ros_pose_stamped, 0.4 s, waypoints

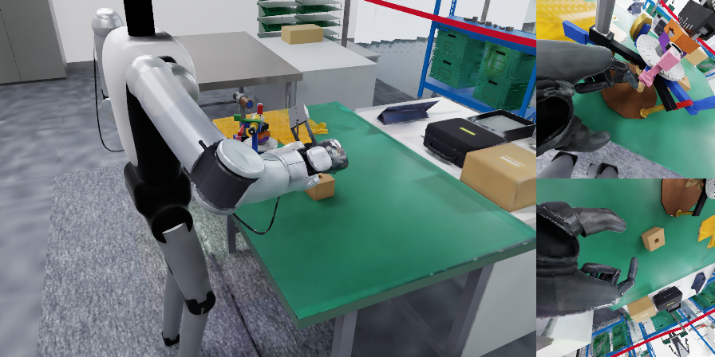R 401 -307 237, 12 72 -69, 99 -4 13, 46, tips 78 127 73, 41 140 146, 26 100 68, 2 107 72, -20 113 68. L 285 56 70, 10 -86 -50, -93 9 -35, 87, tips 65 -101 112, 1 -162 154, -8 -97 68, -29 -99 69, -49 -97 67. Camera -161 -1176 768, 38 77 -51, 90 -44 0
right_pose: {position: {x: 0.4012, y: -0.3067, z: 0.2366}, orientation: {x: -0.643, y: -0.655, z: -0.324, w: 0.228}}
right_gripper: {position: 0.0460}
right_thumb: {thumb_x: 0.0782, thumb_y: 0.1275, thumb_z: 0.0727}
right_index: {index_x: 0.0411, index_y: 0.1404, index_z: 0.1460}
right_middle: {middle_x: 0.0259, middle_y: 0.0995, middle_z: 0.0683}
right_ring: {ring_x: 0.0017, ring_y: 0.1068, ring_z: 0.0716}
right_little: {little_x: -0.0205, little_y: 0.1131, little_z: 0.0677}
left_pose: {position: {x: 0.2852, y: 0.0560, z: 0.0702}, orientation: {x: 0.513, y: -0.696, z: 0.435, w: 0.251}}
left_gripper: {position: 0.0868}
left_thumb: {thumb_x: 0.0648, thumb_y: -0.1014, thumb_z: 0.1122}
left_index: {index_x: 0.0015, index_y: -0.1622, index_z: 0.1540}
left_middle: {middle_x: -0.0084, middle_y: -0.0966, middle_z: 0.0677}
left_ring: {ring_x: -0.0294, ring_y: -0.0993, ring_z: 0.0694}
left_little: {little_x: -0.0492, little_y: -0.0973, little_z: 0.0674}

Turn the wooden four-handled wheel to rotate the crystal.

right_pose: {position: {x: 0.3999, y: -0.3177, z: 0.2432}, orientation: {x: -0.631, y: -0.669, z: -0.328, w: 0.214}}
right_gripper: {position: 0.0503}
right_thumb: {thumb_x: 0.0782, thumb_y: 0.1275, thumb_z: 0.0726}
right_index: {index_x: 0.0410, index_y: 0.1398, index_z: 0.1458}
right_middle: {middle_x: 0.0259, middle_y: 0.0994, middle_z: 0.0685}
right_ring: {ring_x: 0.0016, ring_y: 0.1069, ring_z: 0.0714}
left_pose: {position: {x: 0.2845, y: 0.0521, z: 0.0706}, orientation: {x: 0.511, y: -0.695, z: 0.436, w: 0.256}}
left_gripper: {position: 0.0922}
left_thumb: {thumb_x: 0.0647, thumb_y: -0.1016, thumb_z: 0.1121}
left_index: {index_x: 0.0015, index_y: -0.1618, index_z: 0.1540}
left_little: {little_x: -0.0492, little_y: -0.0974, little_z: 0.0673}
